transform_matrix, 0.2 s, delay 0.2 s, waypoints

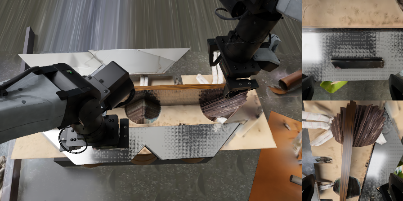R 351 -189 140, -3 6 -100, -99 -15 3, 98. L 221 107 57, 2 -1 -100, 3 -100 1, 98. Camera 61 10 563, 48 -5 -88, -3 -100 4
right matrix: 0.148 -0.988 -0.035 0.351 -0.987 -0.149 0.061 -0.189 -0.066 0.025 -0.998 0.140; gripper: 0.098
left matrix: 0.999 0.032 0.015 0.221 0.032 -0.999 -0.005 0.107 0.015 0.006 -1.000 0.057; gripper: 0.098

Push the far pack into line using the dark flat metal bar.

right matrix: 0.030 -0.999 -0.014 0.359 -1.000 -0.030 0.005 -0.220 -0.006 0.014 -1.000 0.151
left matrix: 0.999 0.033 0.002 0.219 0.033 -0.999 0.005 0.105 0.003 -0.005 -1.000 0.053
